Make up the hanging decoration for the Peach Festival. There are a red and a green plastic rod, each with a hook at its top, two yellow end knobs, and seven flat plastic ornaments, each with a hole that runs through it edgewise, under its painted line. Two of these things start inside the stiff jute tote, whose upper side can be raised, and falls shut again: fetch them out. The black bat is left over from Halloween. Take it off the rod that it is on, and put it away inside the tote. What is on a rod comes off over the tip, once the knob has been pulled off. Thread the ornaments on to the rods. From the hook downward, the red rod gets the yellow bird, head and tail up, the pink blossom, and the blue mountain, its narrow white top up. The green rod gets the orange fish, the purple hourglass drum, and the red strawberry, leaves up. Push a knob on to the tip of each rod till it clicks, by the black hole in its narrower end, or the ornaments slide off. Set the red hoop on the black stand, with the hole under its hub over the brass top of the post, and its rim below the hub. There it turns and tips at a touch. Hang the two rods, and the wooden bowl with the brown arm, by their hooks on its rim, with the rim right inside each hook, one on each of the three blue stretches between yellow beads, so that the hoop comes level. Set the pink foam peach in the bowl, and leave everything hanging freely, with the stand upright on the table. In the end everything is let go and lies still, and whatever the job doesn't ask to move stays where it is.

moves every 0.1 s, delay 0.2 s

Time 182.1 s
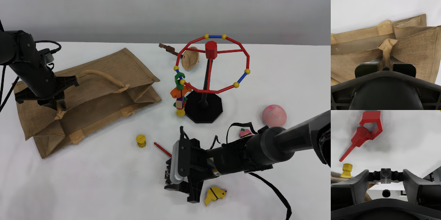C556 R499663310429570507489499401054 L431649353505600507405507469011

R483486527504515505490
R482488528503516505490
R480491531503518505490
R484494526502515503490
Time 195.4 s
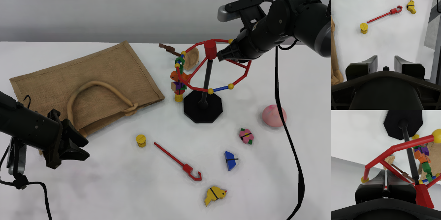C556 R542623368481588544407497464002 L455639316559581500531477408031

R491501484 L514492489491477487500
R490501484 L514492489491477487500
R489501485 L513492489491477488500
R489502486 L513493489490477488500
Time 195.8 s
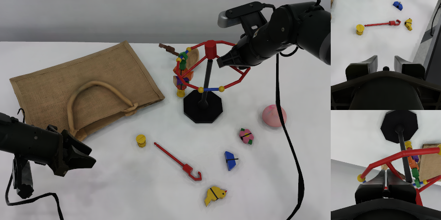C556 R541624363480588544407496464002 L459638311568573507548463420031

R488502487 L509494494493484491500
R487501487 L505495499497491494500
R486501488 L503495502499496497500
R485501488 L502495501500498498500
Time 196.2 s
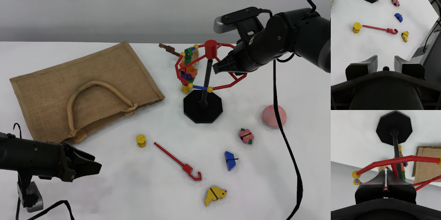C556 R538624359480588544407496464002 L462637308572568514559451435031

R485501489 L502496501
R485501490 L502496501
R489501493 L502496500
R489501495 L502497499
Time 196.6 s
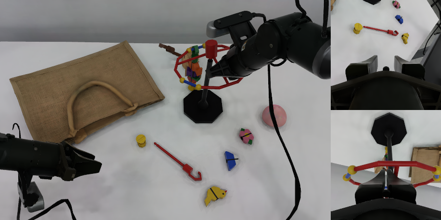C556 R534624356480588544407497464002 L462637308572567515559451437031

R489501495 L501498499
R490501496 L501499498
R490501496 L501499499
R489501496
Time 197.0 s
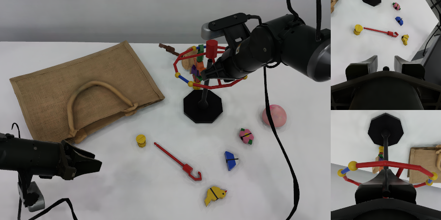C556 R532624355480588544407497465002 L462636308573567516560450437031

R488501497
R487501497
R489501498
R492501499
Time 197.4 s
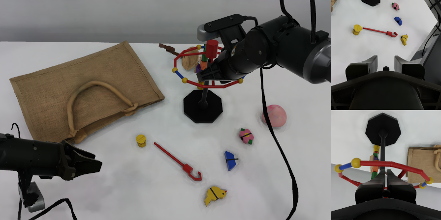C556 R530623354480588544407497465002 L462636308573566516559450437031

R494502499
R495502500
R495502500
R495502500
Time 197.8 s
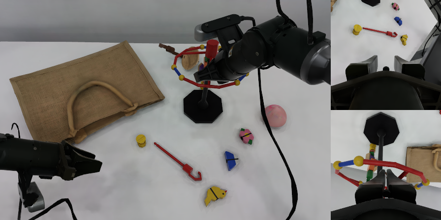C556 R529623354480587544407497465002 L462636308573566516559450437031

R496502500
R497502500
hold
hold
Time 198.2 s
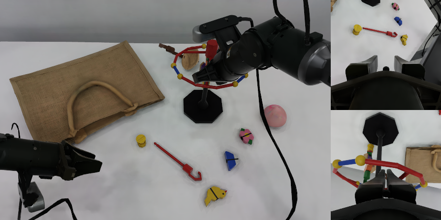C556 R528624354480588544407497464002 L462636308573566516559450437031

hold
hold
hold
hold
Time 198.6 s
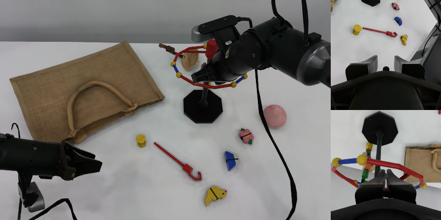C556 R527624354480587545407497464002 L462636308573566516559450437031

hold
R504483489
R507466479499499500500
R501465467498495498525
R492472460498491497525
R488483465499491497514
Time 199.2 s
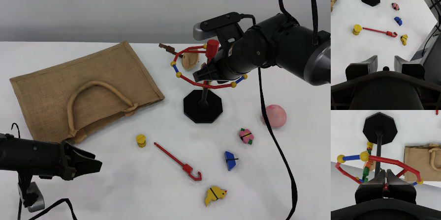C556 R528619351480587544407497463007 L462636308573566516559450437031

R484496465498489495500
R482506464497487494500
R483510465496487493500
R482516468495486492500
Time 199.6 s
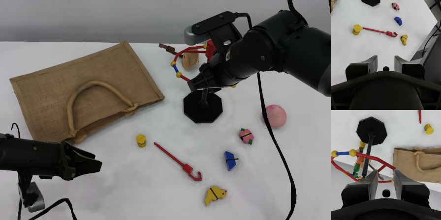C556 R522613341478588542411499454025 L462636308573566516559450437031

R481522472495486491500
R482525476494487491500
R483533479493489490500
R485538481492489489500
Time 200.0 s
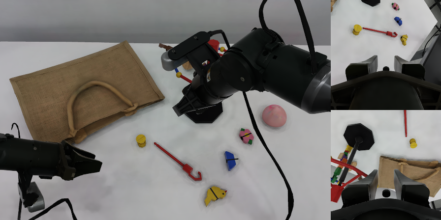C556 R515616333477590536418502443025 L462636308573566516559450437031

R485537484492490490500
R487538488491491490500
R487538491491492491500
R489537493492493492500
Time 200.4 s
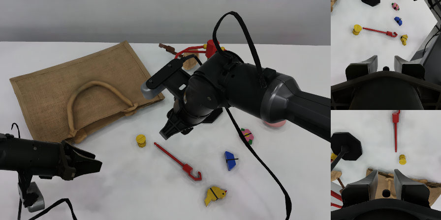C556 R508629327483595525427505432025 L462636308573566516559450437031

R491539495491495493500
R492539497491497494500
R494536498491498496500
R497525498493499497500
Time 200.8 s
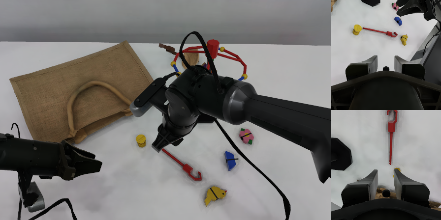C556 R504643326491598516432505427025 L462636308573566516559450437031

R497520499494500498500
R497516501495501499500
R498516501495501499500
R500515501495501499500
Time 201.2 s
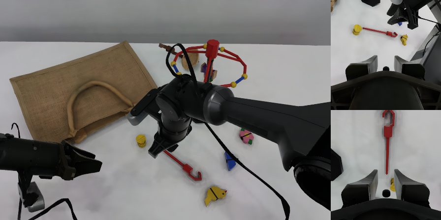C556 R503652326494599510433503426025 L462636308573566516559450437031

R501512501496501500500
R502509502497501500500
R502507502497501500500
R501507503497501500500
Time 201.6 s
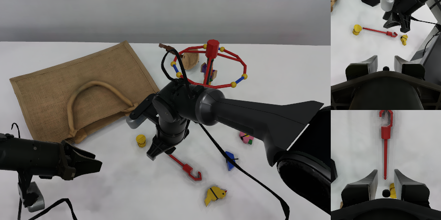C556 R502658326495600506432501426025 L462636308573566516559450437031

R500507503497501501500
R500506502
R501503502
hold
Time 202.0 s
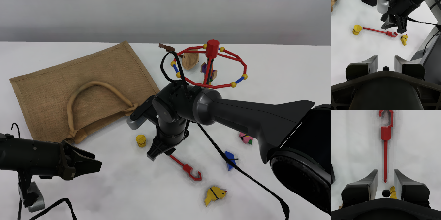C556 R502661327496600504432500427025 L462636308573566516559450437031

R501499502
R501498502
R501499501
hold
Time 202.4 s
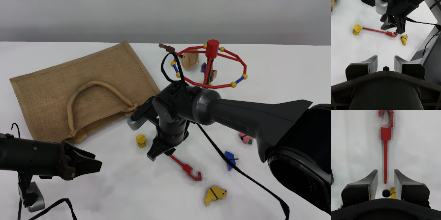C556 R502661327495600504432500427025 L462636308573566516559450437031

hold
hold
hold
hold
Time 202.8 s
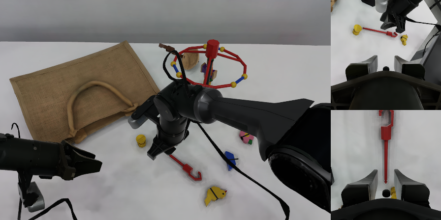C556 R502661327494600503431498427025 L462636308573566516559450437031

R501502500
R501505500
R501508500
R500510500
R500511500
R500511500
R501512499
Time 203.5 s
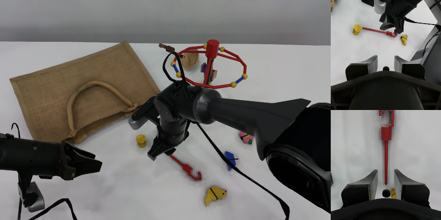C556 R502663327495600503431498427025 L462636308573566516559450437031

R501512499500501499500
R502510498
R502510498
R501511498
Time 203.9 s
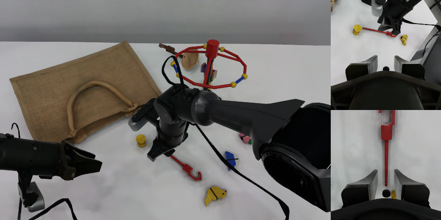C556 R502665328494600503432498427025 L462636308573566516559450437031

R501512498
R502513498
R502513497
R502513497
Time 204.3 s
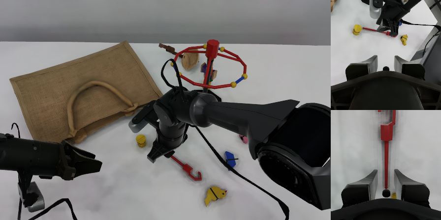C556 R501668328494600503432498427025 L462636308573566516559450437031

R502513497
R502513497
R502513497
R502512497
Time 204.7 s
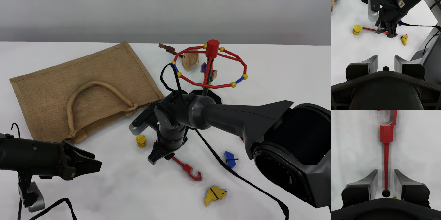C556 R501671328494600503432498427025 L462636308573566516559450437031

R502510497
R502510497
R502510497
R502510497
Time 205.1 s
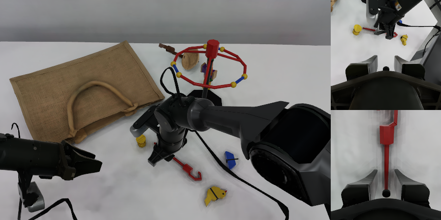C556 R501673328494600503432498427025 L462636308573566516559450437031

R502510497
R502508497
R500500500500500500500
hold
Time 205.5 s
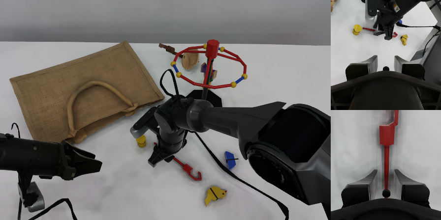C556 R501675328494600503432498427025 L462636308573566516559450437031

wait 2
R501500498
R502500496
R502500496
R502500496
R502500496
R502500496
R502500497
R501500498
hold
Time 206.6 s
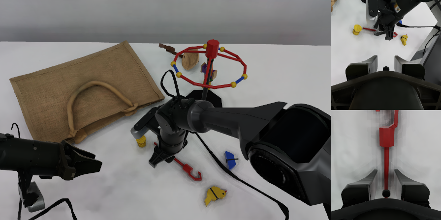C556 R502675328494600503432498427025 L462636308573566516559450437031

hold
R499500499500500499474
R499500499500500499474
R500500500500500499487
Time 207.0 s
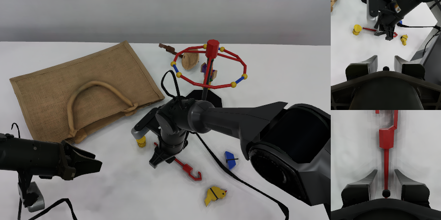C556 R502675327494600503431498427019 L462636308573566516559450437031

R500500500500500499494
R500500501500500499494
R500500501500500500494
hold
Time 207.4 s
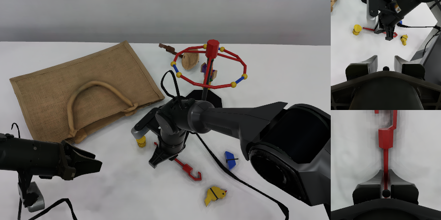C556 R502675327494600503431498428006 L462636308573566516559450437031

hold
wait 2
R499486500 L503501506497496500514
R499472499500501501494 L507502512494492499514
R494469496500507505494 L505502512494492499507
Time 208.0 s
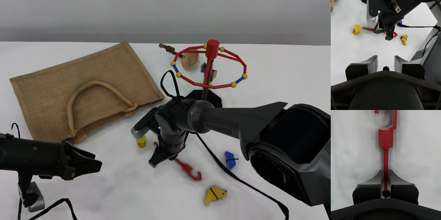C556 R502675327495600503431499428006 L462636308573566516559449437034

R487470495501513510494 L503502508496495500500
R481475492500518515494 L501502504498497501500
R479478489500519517494 L501502501
R477478489500520518494 L500501501
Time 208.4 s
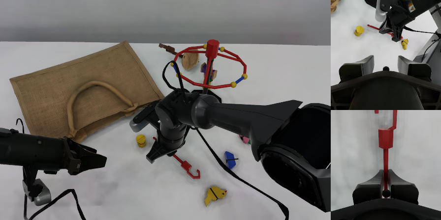C556 R500667327491599504426496433006 L464636311573566517562446444044

R477477491500520519494
R478476493500520519494
R479476494501520519494
R481476496501521518494
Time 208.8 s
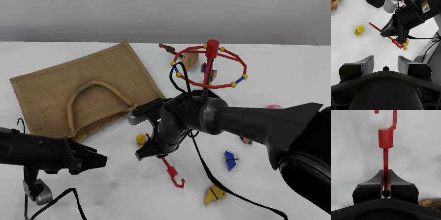C556 R494661323475596508415482450006 L464637311572567517563446445044

R482477497501521518494
R485479500500521518494
R488480501500522518494
R492482504501522517494
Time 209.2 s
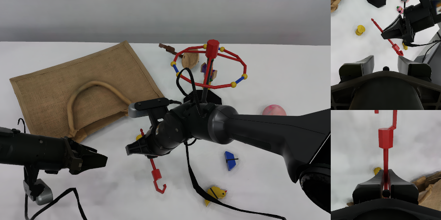C556 R488655322461590517411467469006 L464637311572567517564446445044

R495483505501523516494
R496484506501523516494
R497484507501523516494
R497484507502521516494
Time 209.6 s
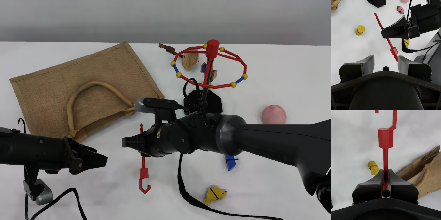C556 R485651322452583528412453490006 L464637311572567517564446445044

R497484506502520517494
R496484505503519517494
R495484504503519517494
R497487504502515513494
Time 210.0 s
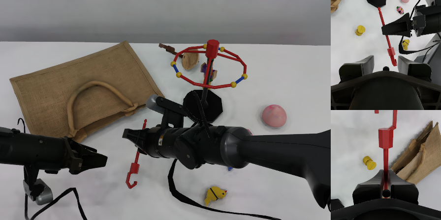C556 R483648324447574541421439509006 L464637311572567517564446445044

R498489504502513513494
R496490502502513514494
R497492502502511513494
R498493502504512513494
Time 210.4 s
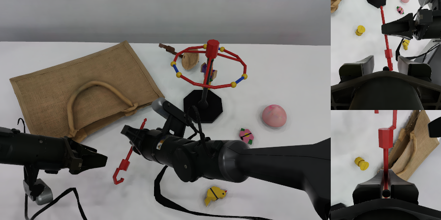C556 R481645324444566551434428521006 L464637311572567517564446445044

R500495501504515514494
R502498502503512510494
R504500502501508506494
R504501502501504502494
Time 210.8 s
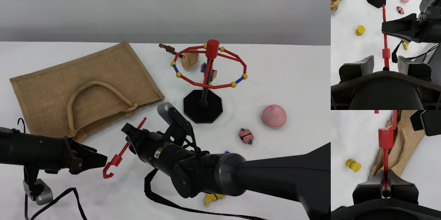C556 R479643324443555560448418525006 L464637311572567517564446445044

R505501502
R505501502
R505502502
R504501501
